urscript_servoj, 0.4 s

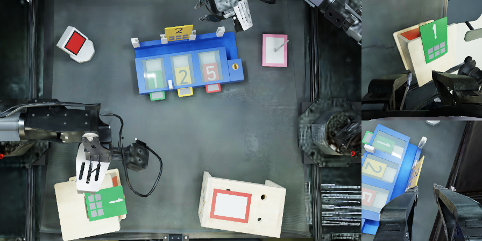R joints -51 9 6 46 55 -102, 290 -63 202, -8 70 -71, 87 40 30, 21. L joints 2 -5 19 -30 88 9, -95 198 189, -50 20 -84, -86 1 52, 30. Camera -1 1 853, 5 -2 -100, 0 -100 2
servoj([-0.8885, 0.1609, 0.1044, 0.8032, 0.9641, -1.7769]) # right
rq_move(169) # right
servoj([0.0329, -0.0787, 0.3366, -0.5152, 1.5351, 0.1624]) # left
rq_move(133) # left

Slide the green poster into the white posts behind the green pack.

rq_move(167) # right
servoj([0.1973, 0.1713, 0.1930, -0.7085, 1.7455, 0.4619]) # left
rq_move(136) # left
